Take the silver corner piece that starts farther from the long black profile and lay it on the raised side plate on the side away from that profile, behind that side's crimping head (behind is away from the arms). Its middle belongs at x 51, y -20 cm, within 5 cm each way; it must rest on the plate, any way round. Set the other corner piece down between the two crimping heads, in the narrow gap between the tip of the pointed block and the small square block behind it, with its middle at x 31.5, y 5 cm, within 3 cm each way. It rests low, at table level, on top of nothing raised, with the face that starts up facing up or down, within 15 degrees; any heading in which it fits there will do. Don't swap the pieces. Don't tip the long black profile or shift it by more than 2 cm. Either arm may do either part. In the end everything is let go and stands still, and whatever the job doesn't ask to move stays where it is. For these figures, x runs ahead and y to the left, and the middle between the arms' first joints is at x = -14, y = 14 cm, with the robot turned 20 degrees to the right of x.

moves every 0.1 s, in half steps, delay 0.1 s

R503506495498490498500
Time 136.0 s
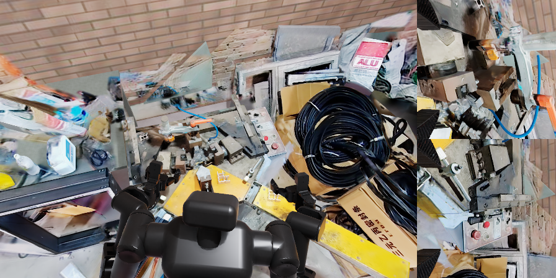C560 R588792367484560579598500520106e576778248 L450792380518558579597501477106e415779264

R506512492496482499500
R516528482489466496491
R519536477487452495491
R531542473486448491486
R530544471486448491490
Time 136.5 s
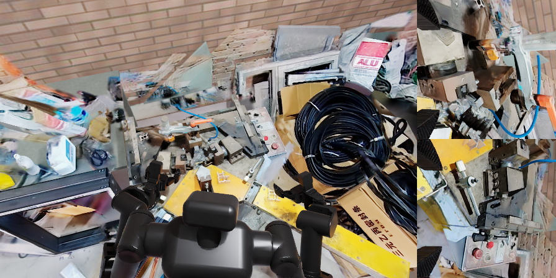C560 R589796364463565567588500548098e589772246 L450792380518558579597501477106e415779264

R528544471485448489488
R525544474487448489491
R516544478489446488488
R512544481489446488491
R503546485491446486492
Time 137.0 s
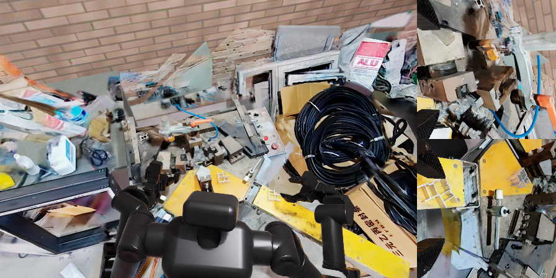C560 R594806357444575536553500585081e608759252 L450792380518558579597501477106e415779264

R497554486493448485495
R488552491495454489500
R485548495496460491500
R485532499498474492500
R490520502499484494500
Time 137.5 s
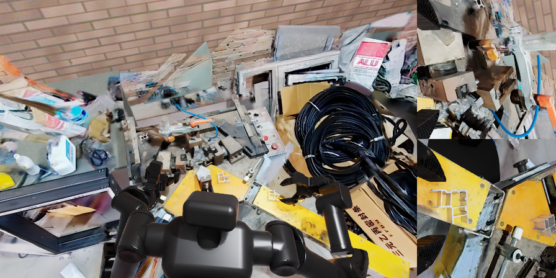C560 R592818355443582509515500599075e617753264 L450792380518558579597501477106e415779264

R495508503500492498500e509490514
Re508490506
hold
hold
hold
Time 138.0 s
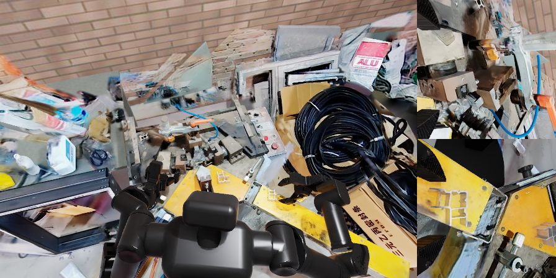C560 R591820355444583505510500600075e618753267 L450792380518558579597501477106e415779264

hold
R488514501500502500500
R479526499500504500500
R479522497
R483520498
R485520499
R486520501
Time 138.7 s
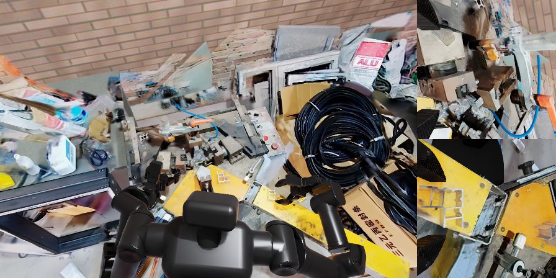C560 R587825355445583506511500599075e617754267 L450792380518558579597501477106e415779264

R492512502
R494508501
R494510501
R492512500
R494510499
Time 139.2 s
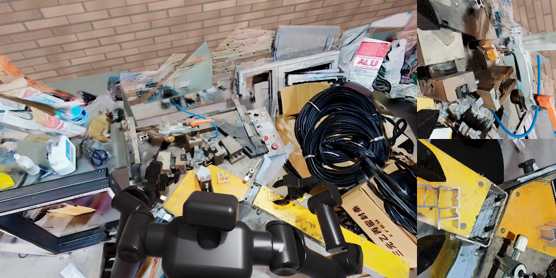C560 R585828355444583506511500599075e616756267 L450792380518558579597501477106e415779264

R494510501
R494510501
R494506501500500500494
R498502500500500500494
R500502500500500500488
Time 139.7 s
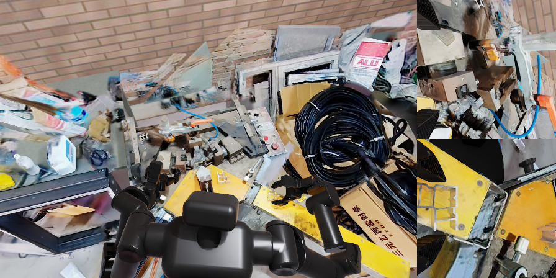C560 R584829355444583506511500599073e615757268 L450792380518558579597501477106e415779264

R500502500500500500488
R500500500500500500488
R500500500500500500488
R500500500500500500488
R500500500500500500494
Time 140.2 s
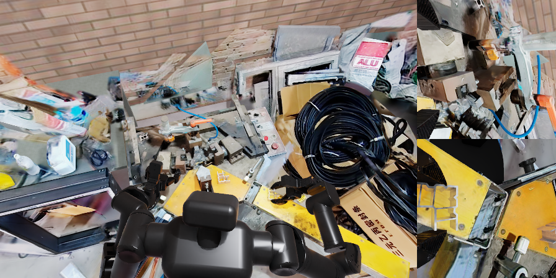C560 R584830355444583506511500599062e615757268 L450792380518558579597501477106e415779264

R500500500500500500494
R500500500500500500494
R500500500500500500504
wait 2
R500452500500504500500
R500406500500508500500
R499380504502508500500
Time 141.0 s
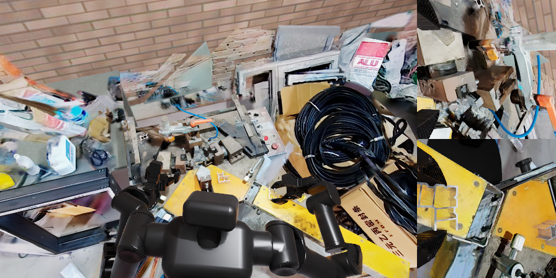C560 R584824356444583507514501599062e616756267 L450792380518558579597501477106e415779264

R497384505502508500500
R484406537502516500500
R470426566502524500500
R462458576502522500500
R463482572502518500500
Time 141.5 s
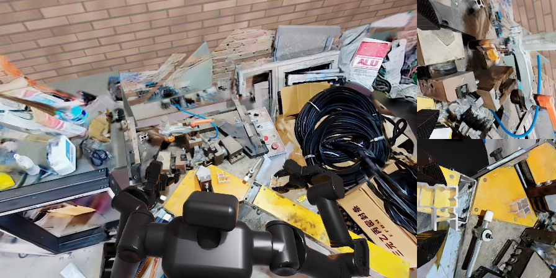C560 R580801364446583516530501595062e619751269 L450792380518558579597501477106e415779264

R464496568500518500500
R473496545502510500500
R473496545502510500500
R472500560500516500500
R466498569500518502500
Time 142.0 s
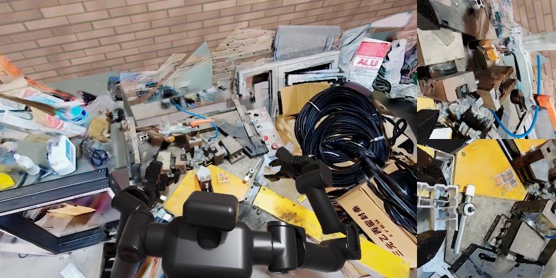C560 R573800379450583524544500590062e617754282 L450792380518558579597501477106e415779264

R478496546500512502500
R475496545502510502500
R474500559502516500500
R466500567500518500500
R476498547500510500500
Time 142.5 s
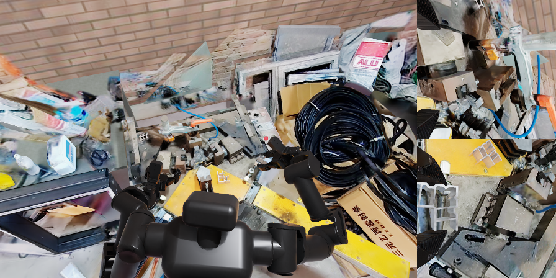C560 R567801393454583532556500583062e610759295 L450792380518558579597501477106e415779264

R476496547500510502500
R476500559500518500500
R466500567500518500500
R475498545500510500500
R478498546500512502500
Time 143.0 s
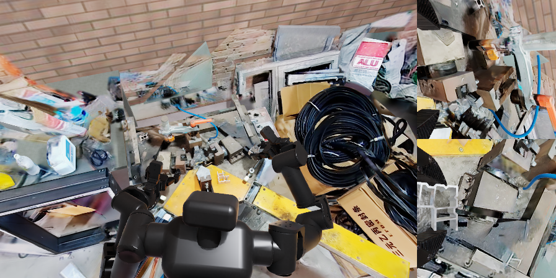C560 R560801407458583537566500575062e601761308 L450792380518558579597501477106e415779264

R477500561500518500500
R464500568500518500500
R475496545502512500500
R477498544500512502500
R476502559500516500500
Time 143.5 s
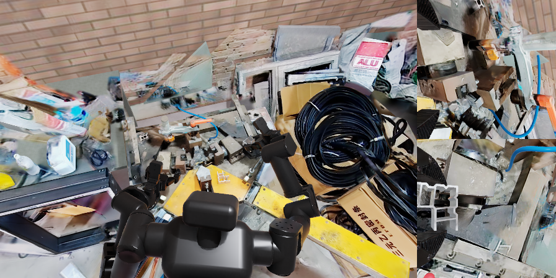C560 R555801420463583543576500565062e590762319 L450792380518558579597501477106e415779264

R466500567500518500500
R477498544500512502500
R479498544500512502500
R478500558500518500500
R464498566500518502500
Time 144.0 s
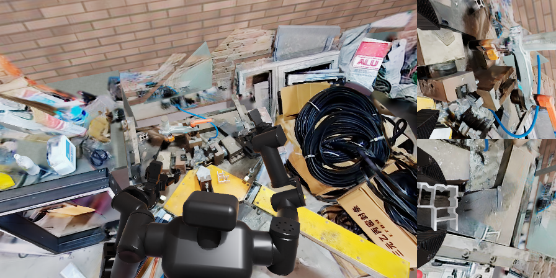C560 R549802434470582548584499554062e577759329 L450792380518558579597501477106e415779264

R477498544500512502500
R479506542498512502500
R478514556500518500500
R465514561500518502500
R467532546498512502500
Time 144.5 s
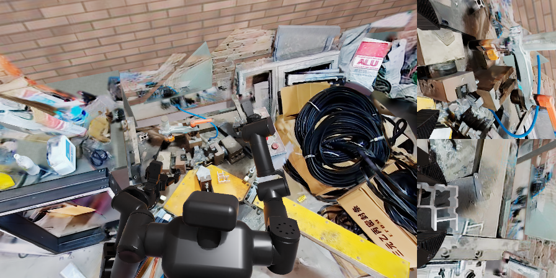C560 R542804448477582552591499541062e562753338 L450792380518558579597501477106e415779264

R474544530498506502500e489464523
R488542519
R499536513500504498500
R496532509
R495530505
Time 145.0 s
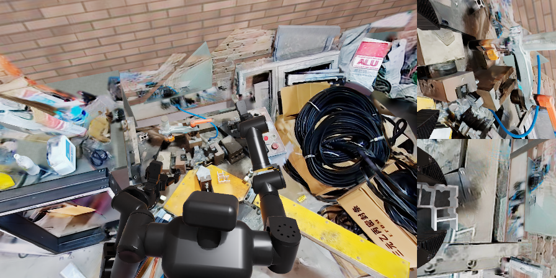C560 R537813455479582553593500536062e557746343 L450792380518558579597501477106e415779264

R497522505
R498512502
R500510502
R500510502
R502512500
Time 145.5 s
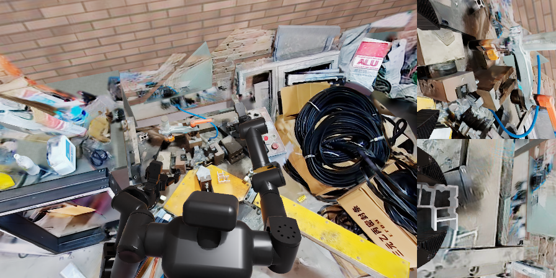C560 R536818455479582553593500536062e557744344 L450792380518558579597501477106e415779264

R500510500
R500512500e507488505
R500512502e508486506
R513508503
R508502500
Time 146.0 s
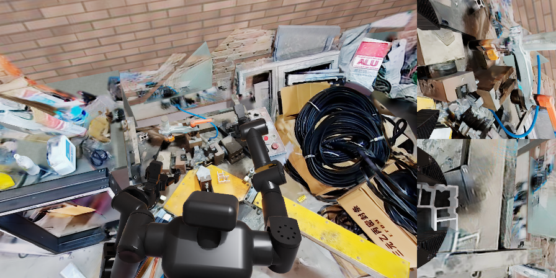C560 R536821455479582553593500536062e557743344 L450792380518558579597501477106e415779264

hold
hold
hold
hold
hold
R500502500500502500514
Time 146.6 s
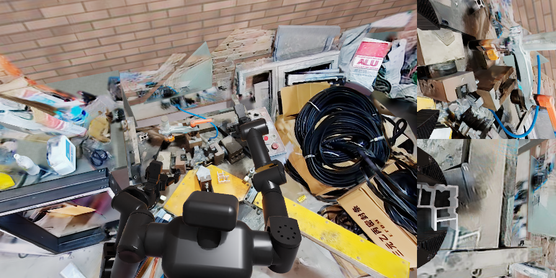C560 R537821456479582553593500536062e558743344 L450792380518558579597501477106e415779264

R500500500500502500513
R498500498498500500511
hold
hold
hold
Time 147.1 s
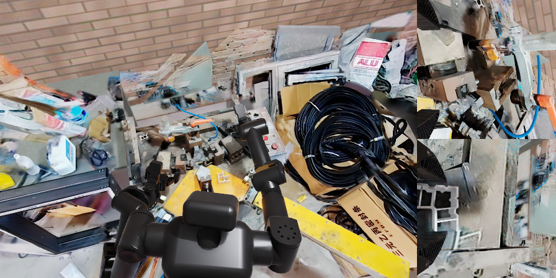C560 R537821455480582553593500536074e558742344 L450792380518558579597501477106e415779264

hold
R501464496
R505430487
R508410488
R507414486
R503450493
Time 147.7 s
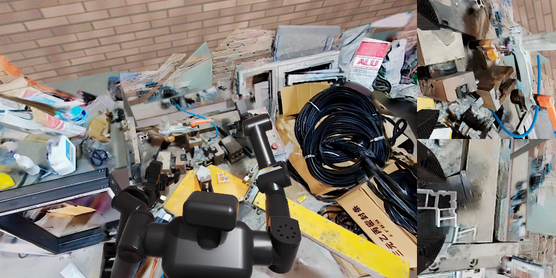C560 R538807453480583552593500535074e563744343 L450792380518558579597501477106e415779264

R502484500
Re510498500
hold
R506500501
hold
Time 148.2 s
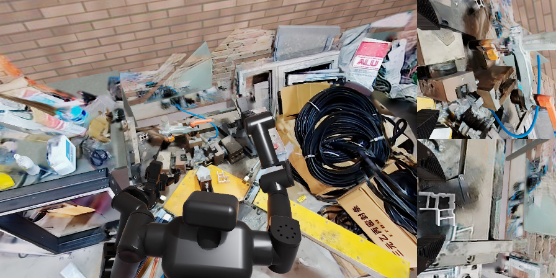C560 R538803452480582553593500536074e565744343 L450792380518558579597501477106e415779264

hold
hold
hold
hold
hold
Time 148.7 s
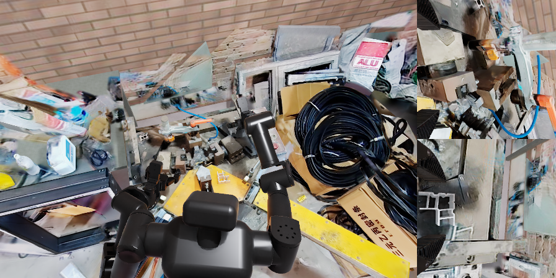C560 R538803452480582553593500536074e566744343 L450792380518558579597501477106e415779264

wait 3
R497500486498490498500
R492500473496480499500
R487496450493460495500
R482494428490446492500
R486494421491440488507
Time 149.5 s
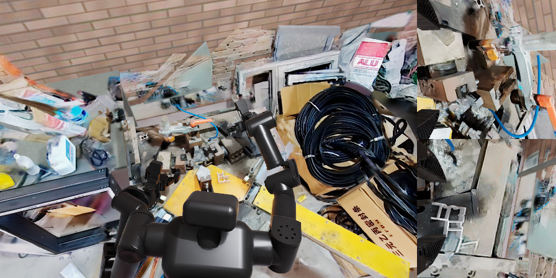C560 R535803444470585543584502554074e572743342 L450792380518558579597501477106e415779264

R483496418493440487507
R485498417493440485509
R483498418495438485506
R484496420496438482506
R483498418496438482500
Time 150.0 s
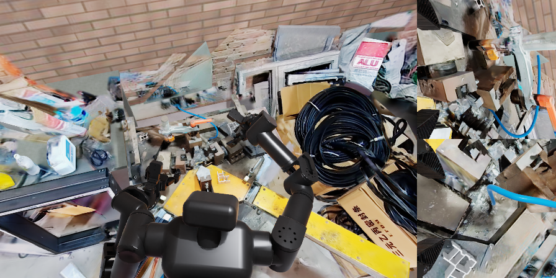C560 R530802423462591518543501590084e587735339 L450792380518558579597501477106e415779264

R481496416496438484506
R483496416498440484500
R483496416500440484506
R481496416501438485500
R482500420503438485505
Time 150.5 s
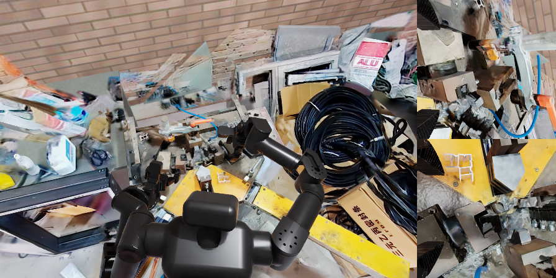C560 R525800401471596497489500599091e594728338 L450792380518558579597501477106e415779264

R485504423505440485500
R485516432505440487505
R489526441505440487500
R491550453506450488500e494522499
R492568463506458492500e489534498
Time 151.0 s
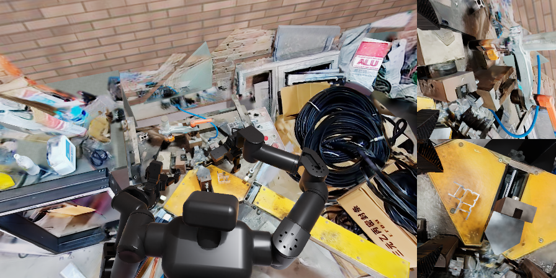C560 R522804386487599491440499580097e596726338 L450792380518558579597501477106e415779264

R493572471501470496500
R499564486501478496500
R499542496501486496500
R499528494500490498500
R498514498
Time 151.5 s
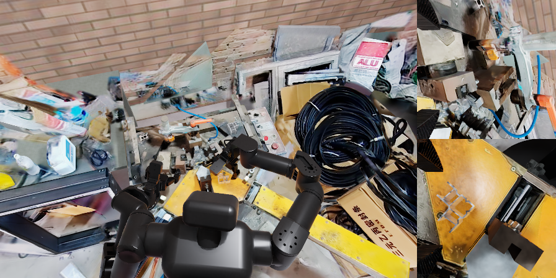C560 R521818382493599492424500565098e593731338 L450792380518558579597501477106e415779264

R499508496
R497502497
R497502497
R497502497
hold
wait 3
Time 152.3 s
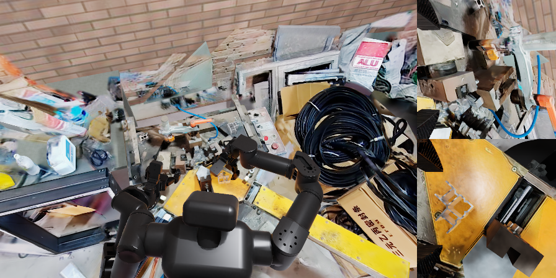C560 R521819381493599492423500564098e593732338 L450792380518558579597501477106e415779264

hold
R500514498
R499530496
R501538494
R503534493
R502520498
R502516500
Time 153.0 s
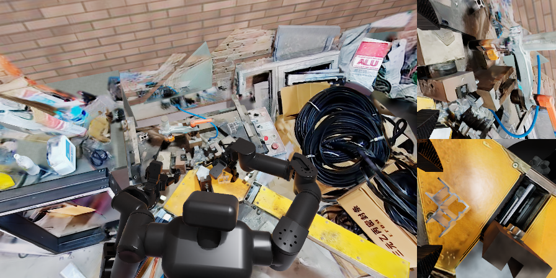C560 R521825380493599492423500564098e591734338 L450792380518558579597501477106e415779264

R500518502
R502520500
R502512500
R502508500
R502510502
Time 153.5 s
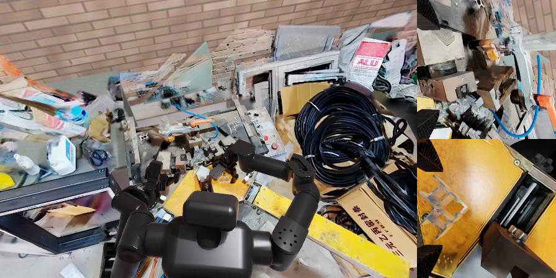C560 R521829380493599492423500564098e591736338 L450792380518558579597501477106e415779264

R502512500
R502514500
R500512500
R502508502500500500479
R500502502500500500479
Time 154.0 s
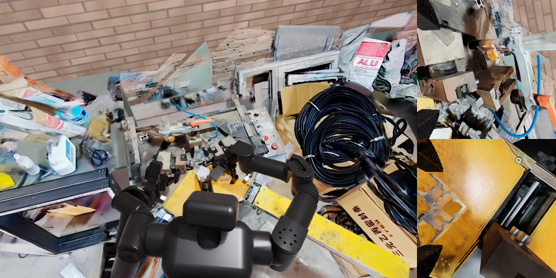C560 R521832380493599492423500563096e590737338 L450792380518558579597501477106e415779264

R502502502500502500482
R502502500500502500490
R502502500500500500490
R502502500500500500490
hold
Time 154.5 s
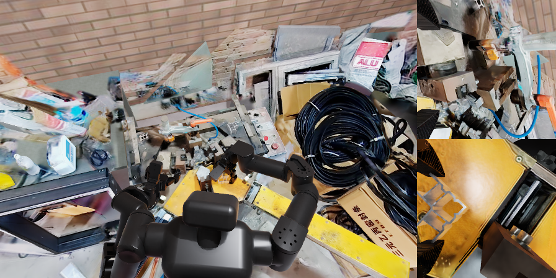C560 R521832380493599492423500564087e590737338 L450792380518558579597501477106e415779264

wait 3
R502482500
R502464500
R498420502
R497390507
R496374511
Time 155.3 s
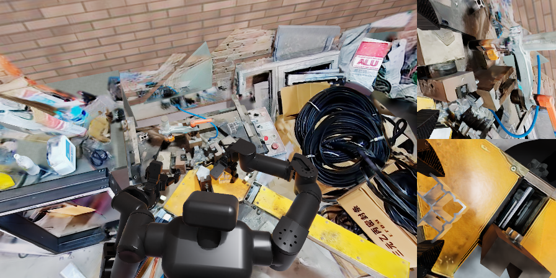C560 R521822379494599491423501564087e592733337 L450792380518558579597501477106e415779264

R496376509
R488386509500504502490e507472503
R482398510498510502490e499478506
R474438510494532510490
R474468510491550514490
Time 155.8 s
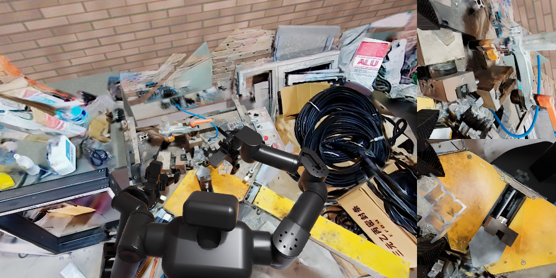C560 R519796381491599490429501570087e595725338 L450792380518558579597501477106e415779264

R473488508491556516490
R469492507491556516490
R467494508493558516490
R463494508497558515490
R462494506499556513490
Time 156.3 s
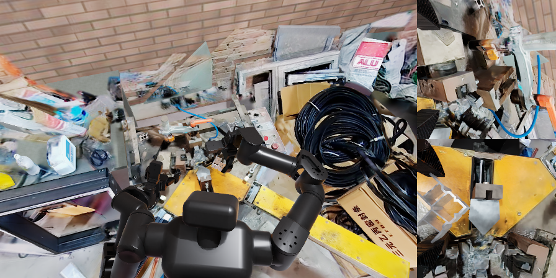C560 R513794384473596493475500597087e593730338 L450792380518558579597501477106e415779264

R460494505498556511490
R460494505500558508490
R460492503499556506490
R471494498499532504490
R479486517502546498490e473432537
